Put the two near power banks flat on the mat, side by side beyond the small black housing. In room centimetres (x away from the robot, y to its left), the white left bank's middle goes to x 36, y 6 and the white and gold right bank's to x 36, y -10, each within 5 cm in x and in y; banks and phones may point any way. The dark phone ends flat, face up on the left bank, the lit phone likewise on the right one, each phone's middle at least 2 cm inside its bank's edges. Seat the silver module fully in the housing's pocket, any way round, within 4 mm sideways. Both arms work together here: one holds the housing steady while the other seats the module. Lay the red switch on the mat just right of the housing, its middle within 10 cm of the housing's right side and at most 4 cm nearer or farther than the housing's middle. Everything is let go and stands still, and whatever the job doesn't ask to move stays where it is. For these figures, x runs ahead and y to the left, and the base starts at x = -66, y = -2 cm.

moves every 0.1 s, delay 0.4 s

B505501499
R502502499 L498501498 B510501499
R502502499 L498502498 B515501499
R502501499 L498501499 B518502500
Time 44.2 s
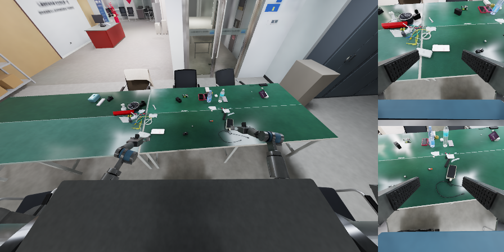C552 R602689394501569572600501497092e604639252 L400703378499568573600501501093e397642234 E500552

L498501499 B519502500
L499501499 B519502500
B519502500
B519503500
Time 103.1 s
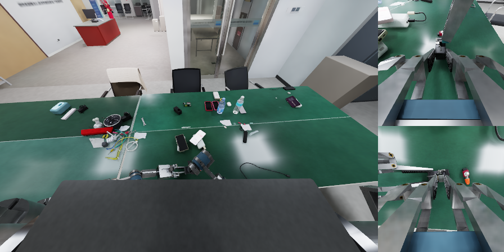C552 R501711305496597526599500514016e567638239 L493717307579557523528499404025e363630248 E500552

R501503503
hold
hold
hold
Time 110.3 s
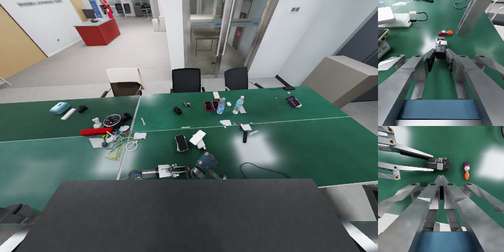C552 R502709299492597524596500529000e576640242 L492717307579557524530500404025e367633239 E500552

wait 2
R499506502
R497511504
R497513504
R497514505500501500500
R497510506
R497505507
R497502507
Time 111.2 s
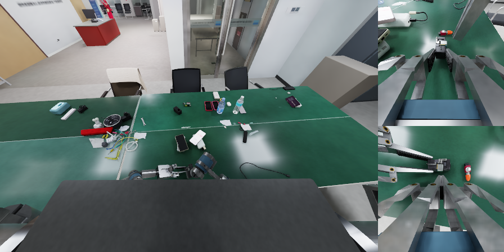C552 R502713301492597525596500529000e576640243 L492717307579557524530500404025e367633239 E500552

R498501506e501499511
R498500505e502499511
R499500506
R499500503
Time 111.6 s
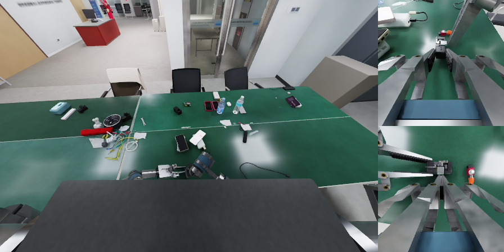C552 R501716303493597525596500528000e575640244 L492717307579557524530500404025e367633239 E500552

hold
hold
hold
R501500497
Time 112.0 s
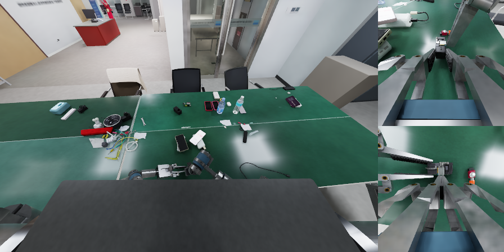C552 R500716304493597524596500528000e575639247 L492717308579557525530500405025e367633239 E500552

R502500492
R503488490
R503475491
R519466494500500500536 L500500500500500500524e504503494
R535460496500500500536 L500500500500500500524e504503493
R545465498500500500540 L494495497500500500522
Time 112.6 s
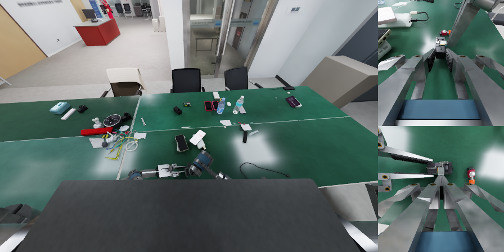C552 R501714302492597525596500528000e576640246 L492717308579557525530500405025e367633239 E500552

R545471499500500500540 L487490496500500500505
R536480500499501499540 L476483495500500500506
R523488500499500499540 L469477496500500500505
R511494500500500500525 L462470502500500501524
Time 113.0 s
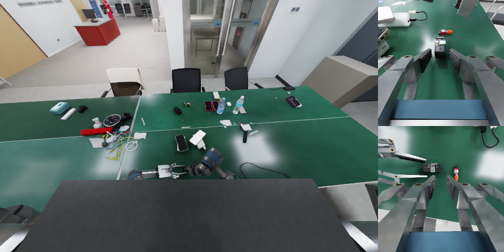C552 R512698301492596526596500528039e582641246 L492716307579556524529500404047e365632237 E500552

R504499500500500500512 L459465508500500501522
L463468509501500501528
L469473508501501500517
L478480507500501500516e477475512
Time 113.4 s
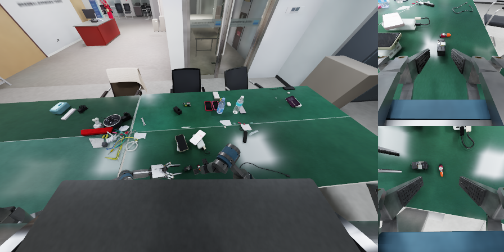C552 R524692301493597525596500528091e589641246 L480707305579557524530499404059e354625236 E500552

L485486506500500500509
L494492503501500500505
L498498501
hold
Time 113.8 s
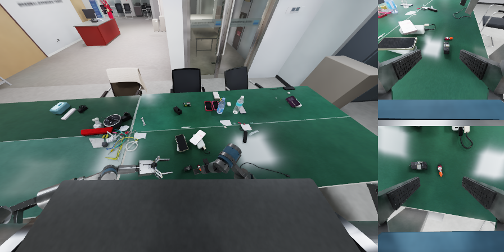C552 R524691301493597525596500528092e589641246 L466695309578557524529499404088e342614239 E500552

hold
hold
hold
hold
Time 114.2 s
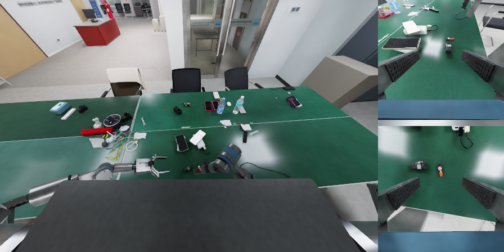C552 R524691301493597525596500528092e589641246 L465693309579557524530499405092e339611240 E500552

hold
hold
hold
hold
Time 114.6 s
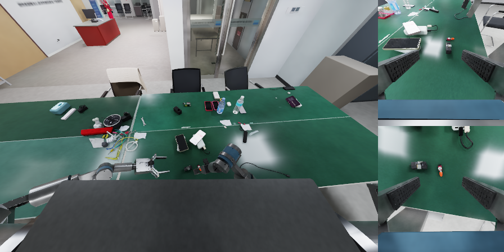C552 R524691301493597525596500528092e589641246 L465693310579557524529500404092e339611240 E500552

hold
hold
hold
hold
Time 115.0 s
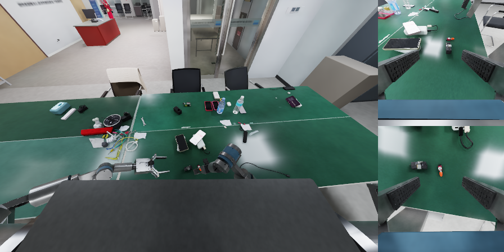C552 R524691301493597525596500528092e589641246 L465693310579557524529500404092e339611240 E500552

hold
hold
hold
hold
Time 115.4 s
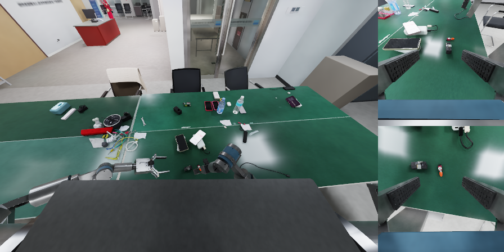C552 R524691301493597525596500528092e589641246 L465693310579557524529500404092e339611240 E500552

done
